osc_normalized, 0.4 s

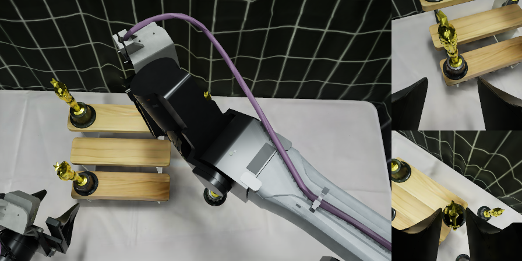R 311 59 256, 73 41 -55, 50 -87 2, 29. L 169 243 146, 87 -38 -32, -40 -92 -1, 63. Camera 51 5 815, 34 -1 -94, -4 -100 0

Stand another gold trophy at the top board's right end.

[0.019, 0.036, -0.067, -0.003, -0.006, -0.005, 1.00, 0.000, 0.000, 0.000, 0.000, 0.000, 0.000, -0.48]
